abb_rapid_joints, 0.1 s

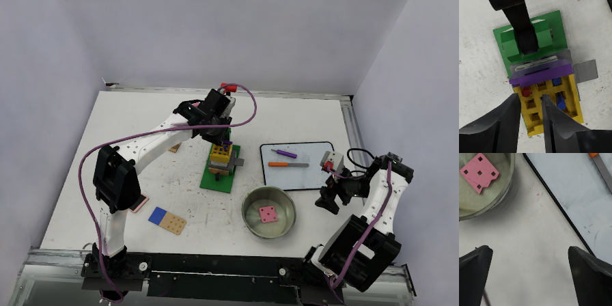R joints -36 75 61 -80 -46 -97, 214 -336 154, 37 63 -69, 86 -50 1, 76. L joints -39 118 109 -48 -7 -12, 403 4 150, 51 -24 -83, -42 -91 1, 21. Camera -152 -48 935, 54 1 -84, 3 -100 1
T_ROB_R: MoveAbsJ [-36.1,75.3,61.1,-80.2,-46.3,-96.8], vmax, fine, tool0;
T_ROB_R: g_MoveTo 76.2;
T_ROB_L: MoveAbsJ [-38.7,118.3,108.7,-48.2,-7.2,-11.5], vmax, fine, tool0;
T_ROB_L: g_MoveTo 20.9;

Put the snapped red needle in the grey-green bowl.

T_ROB_R: g_MoveTo 76.8;
T_ROB_L: MoveAbsJ [-38.3,118.0,107.2,-46.8,-7.1,-11.1], vmax, fine, tool0;
T_ROB_L: g_MoveTo 21.0;
